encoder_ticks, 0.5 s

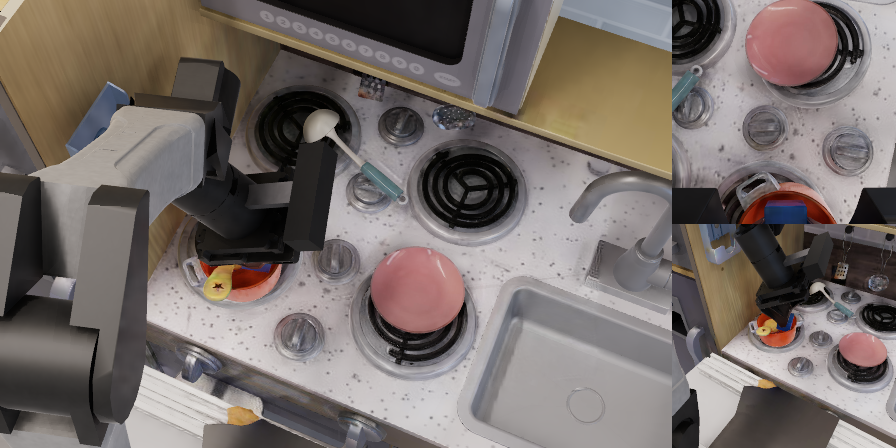R joints 16 106 64 -42 27 90, 342 56 76, 22 -41 -88, -96 -26 -12, 27. Camera -3 -184 918, 42 18 -89, 40 -92 0
2225,3257,2780,1574,2355,3077,27

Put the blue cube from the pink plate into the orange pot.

2224,3302,2793,1580,2352,3076,0
